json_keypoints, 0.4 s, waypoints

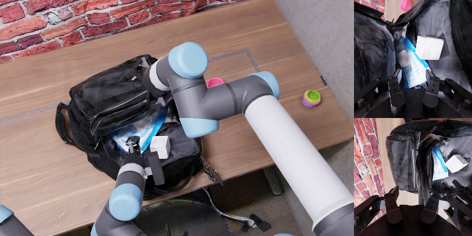R 525 -37 332, 41 32 -85, -88 -12 -47, 59. L 435 16 147, 71 -26 -65, -68 1 -74, 54. Camera 14 37 1149, 43 -15 -89, -33 -94 0
{"right": {"points": [475.7, -75.1, 434.0, 559.7, -31.8, 350.2, 490.7, -41.3, 313.2]}, "left": {"points": [349.2, 46.8, 225.7, 409.7, 16.3, 120.0, 459.5, 15.7, 174.3]}}

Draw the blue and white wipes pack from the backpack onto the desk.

{"right": {"points": [474.9, -75.3, 432.8, 535.7, -35.2, 336.6, 514.4, -38.2, 325.0]}, "left": {"points": [372.6, 47.3, 204.7, 417.4, 10.2, 93.4, 473.8, 8.5, 141.3]}}
